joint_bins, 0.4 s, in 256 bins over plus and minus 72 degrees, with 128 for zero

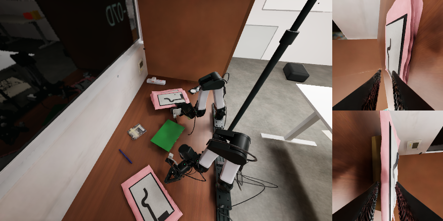R joints 19 111 20 64 58 -60, 343 -278 75, 73 -64 -25, 11 -25 96, 33. L joints -21 99 13 47 -61 55, 295 293 74, 66 68 -32, -21 -24 -95, 20. Camera 257 492 835, 15 -67 -73, -98 -21 0

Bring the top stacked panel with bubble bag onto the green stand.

121 130 128 134 123 123 94 128 128 128 128 128 128 61
